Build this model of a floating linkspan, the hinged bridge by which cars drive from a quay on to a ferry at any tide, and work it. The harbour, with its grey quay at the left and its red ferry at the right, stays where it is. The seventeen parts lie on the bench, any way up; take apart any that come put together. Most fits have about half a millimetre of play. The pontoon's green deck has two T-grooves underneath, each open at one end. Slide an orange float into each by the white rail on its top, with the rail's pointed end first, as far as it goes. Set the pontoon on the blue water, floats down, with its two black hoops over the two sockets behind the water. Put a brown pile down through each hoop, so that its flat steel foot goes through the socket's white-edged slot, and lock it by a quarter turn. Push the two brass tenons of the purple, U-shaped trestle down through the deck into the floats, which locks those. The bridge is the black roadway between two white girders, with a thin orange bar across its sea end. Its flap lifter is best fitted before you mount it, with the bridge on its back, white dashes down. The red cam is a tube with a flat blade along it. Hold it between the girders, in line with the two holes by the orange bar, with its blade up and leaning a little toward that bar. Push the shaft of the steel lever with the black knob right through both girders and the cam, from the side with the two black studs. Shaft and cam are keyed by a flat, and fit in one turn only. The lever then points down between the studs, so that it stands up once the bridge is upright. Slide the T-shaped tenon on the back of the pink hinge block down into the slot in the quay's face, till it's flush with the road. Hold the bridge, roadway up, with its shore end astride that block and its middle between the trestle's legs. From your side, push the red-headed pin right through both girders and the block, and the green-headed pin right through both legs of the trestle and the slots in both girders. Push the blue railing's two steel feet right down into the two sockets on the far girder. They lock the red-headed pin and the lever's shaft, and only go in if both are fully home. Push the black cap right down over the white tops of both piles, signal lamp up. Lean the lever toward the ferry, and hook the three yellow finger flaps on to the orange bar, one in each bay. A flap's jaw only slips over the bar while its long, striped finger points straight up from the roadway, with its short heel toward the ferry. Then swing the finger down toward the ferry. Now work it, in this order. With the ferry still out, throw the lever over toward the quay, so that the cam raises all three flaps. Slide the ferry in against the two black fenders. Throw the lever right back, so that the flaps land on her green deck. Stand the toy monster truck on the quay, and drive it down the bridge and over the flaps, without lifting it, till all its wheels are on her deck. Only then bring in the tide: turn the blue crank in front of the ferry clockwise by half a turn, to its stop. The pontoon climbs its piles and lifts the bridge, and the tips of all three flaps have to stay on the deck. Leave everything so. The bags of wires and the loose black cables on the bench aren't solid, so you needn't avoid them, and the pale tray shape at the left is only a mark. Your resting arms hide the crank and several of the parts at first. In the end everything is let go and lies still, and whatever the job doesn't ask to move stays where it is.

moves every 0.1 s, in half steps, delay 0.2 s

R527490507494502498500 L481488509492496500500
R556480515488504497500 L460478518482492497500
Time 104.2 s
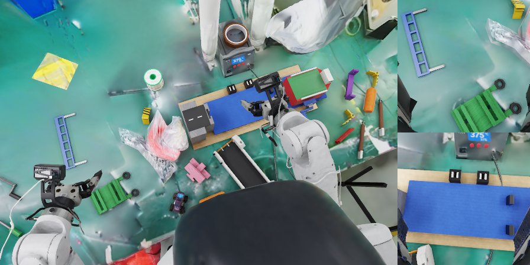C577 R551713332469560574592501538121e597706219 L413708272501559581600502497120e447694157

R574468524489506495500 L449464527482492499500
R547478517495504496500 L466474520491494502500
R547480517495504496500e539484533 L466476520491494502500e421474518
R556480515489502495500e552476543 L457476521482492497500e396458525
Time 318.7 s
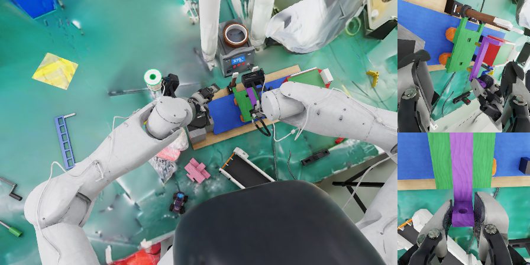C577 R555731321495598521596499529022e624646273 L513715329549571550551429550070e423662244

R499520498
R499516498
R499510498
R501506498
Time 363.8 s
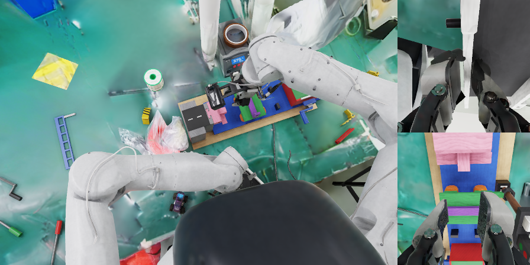C577 R529715325476597492471501596033e606633285 L528741253518596480574500567007e444650258

L452484499502508501494
L442482492500510500494e462452494
L427478494499512502494e457438492
L454486500501508502494
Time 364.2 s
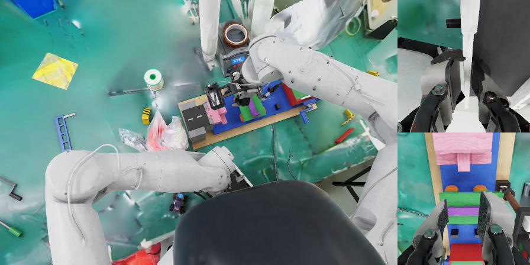C577 R529715325476597492471501596033e606633285 L519737252516596479579500561007e437643258

L452490499500510500494
L440488492498516499494e466456487
L425486494500516500494e463444484
L452490499502510501494
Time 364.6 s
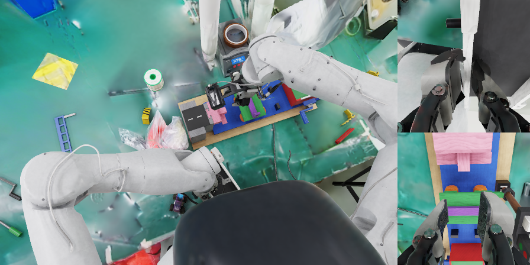C577 R529715325476597492471501596033e606633285 L506734251514596477585500553007e430634256

L451494497499508502494
L440496492499514502494e476462483
L424496492499516502494e471450478
L451496497500510500494
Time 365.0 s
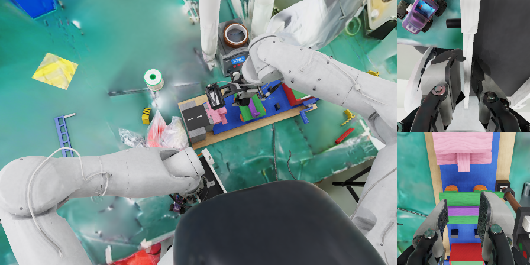C577 R529715325476597492471501596033e606633285 L495733251512597477590500544007e424627252

L453500497500508500494
L441504494500512500494e490458485
L425506492498514501494e492448483
L449502496499510502494
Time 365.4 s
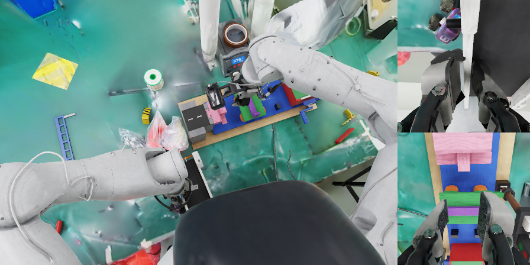C577 R529715325476597492471501596033e606633285 L484733250510597476593499536007e420621249

L452506495500508500494
L442510492500516500494e499470489
L425514492498516501494e499468489
L451508497499510502494
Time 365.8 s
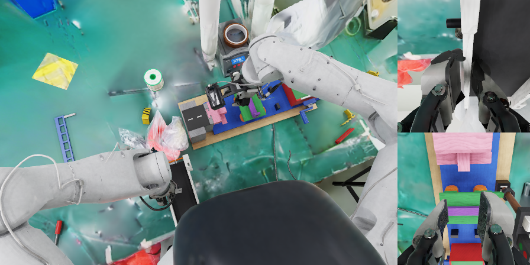C577 R529715325476597492471501596033e606633285 L475734249508597476596499528007e418615247

L453512497499506502494
L443518495500510500494
L425524492500510500494
L454514496
